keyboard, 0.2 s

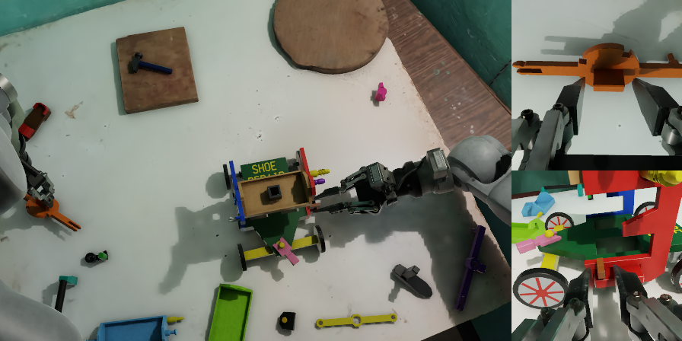R 117 875 240, -94 30 -18, -19 -1 98, 22. L -416 878 254, -6 98 -18, -86 4 51, 45. Camera 922, 0 94 33, 100 0 0

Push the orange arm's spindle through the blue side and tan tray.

L> f3 s1 x5
